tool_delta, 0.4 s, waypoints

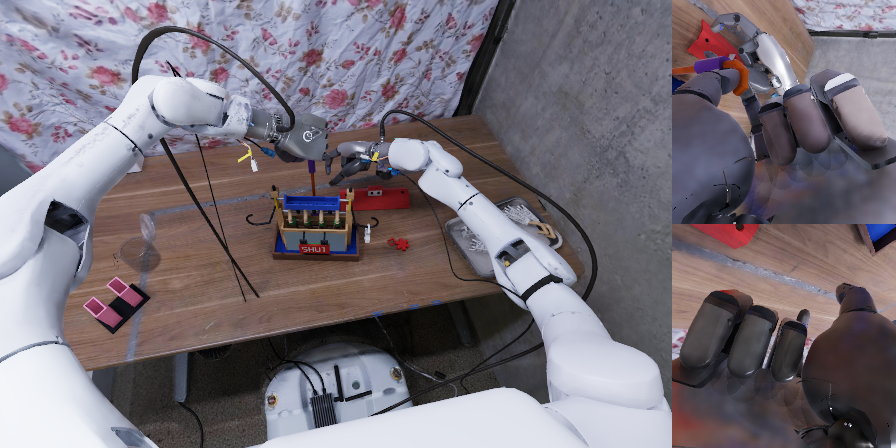R -12 717 653, -52 83 -19, 15 -13 -98, 36, tips -47 -133 237, -47 -180 242, -20 -140 138, -1 -141 133, 16 -150 128. L -59 565 578, -4 72 69, 97 -13 19, 0, tips -73 159 205, -77 170 213, -43 153 124, -25 150 119, -9 162 112. Camera 878, 0 83 57, 100 0 0

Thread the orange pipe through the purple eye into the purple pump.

R500500500500500500499t500500500i500499500m500500500r500500500 L499501502500500500500i500500500
